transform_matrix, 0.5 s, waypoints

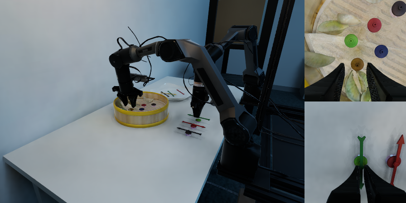R 182 57 37, 1 0 -100, 1 100 0, 7. L 466 165 67, 4 -27 -96, -100 -7 -3, 34. Camera -8 784 399, 46 -80 -38, -87 -50 0
right matrix: -1.000 0.013 0.007 0.182 0.013 1.000 0.001 0.057 -0.007 0.001 -1.000 0.037; gripper: 0.007
left matrix: 0.063 -0.997 0.044 0.466 -0.961 -0.073 -0.267 0.165 0.269 -0.026 -0.963 0.067; gripper: 0.034

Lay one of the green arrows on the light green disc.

right matrix: -1.000 0.011 0.008 0.181 0.011 1.000 -0.004 0.056 -0.008 -0.004 -1.000 0.031; gripper: 0.003
left matrix: 0.066 -0.998 0.024 0.463 -0.963 -0.070 -0.259 0.164 0.260 -0.006 -0.966 0.045
